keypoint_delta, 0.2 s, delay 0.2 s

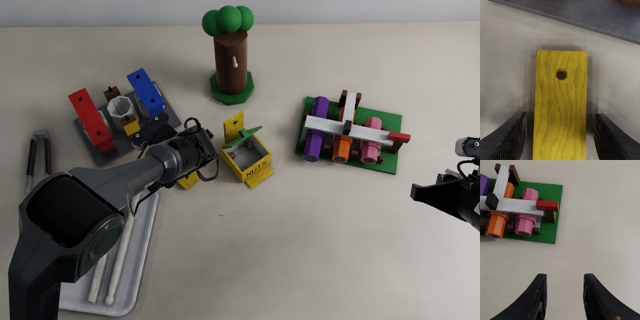R 330 638 250, 6 78 62, 99 1 -12, 27. L -139 840 372, -29 92 27, 69 0 73, 51. Camera 856, 0 91 41, 100 0 0

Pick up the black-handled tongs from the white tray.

R500500500495500500504500499 L474456501513507488499500489
